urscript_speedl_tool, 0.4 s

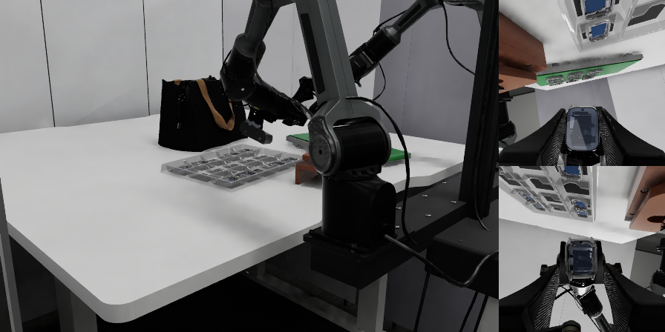R 128 147 1063, -72 43 -54, 66 22 -72, 49. L 106 173 1051, 59 44 67, -64 -24 73, 36. Camera 302, 0 27 96, 100 0 0

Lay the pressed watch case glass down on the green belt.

speedl(in_tool([0.000, 0.002, 0.005, 0.00, 0.00, 0.00]), a=5) # right
rq_move(128) # right
speedl(in_tool([0.000, 0.000, 0.000, 0.00, 0.00, 0.00]), a=5) # left
rq_move(177) # left
